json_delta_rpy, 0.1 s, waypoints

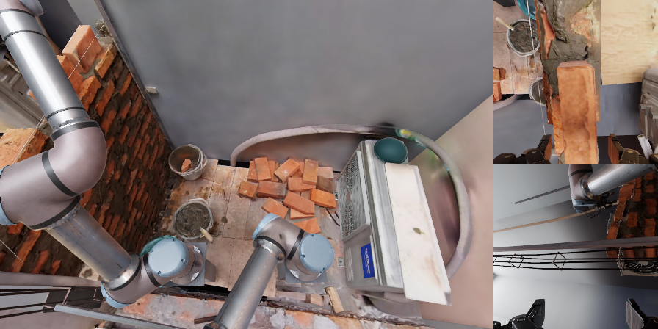R -462 449 939, 71 50 50, 36 36 -86, 88. L 556 660 1119, 25 -1 -97, 17 99 3, 66. Camera -108 -19 1615, 49 0 -87, -2 -100 -1

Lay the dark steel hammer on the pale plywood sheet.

{"right": {"position": {"x": 1.9, "y": 22.2, "z": -62.3}, "rotation": {"roll": -10.5, "pitch": 8.9, "yaw": 13.6}}, "left": {"position": {"x": 0.1, "y": 0.2, "z": -0.4}, "rotation": {"roll": -0.2, "pitch": 0.0, "yaw": 0.3}}}
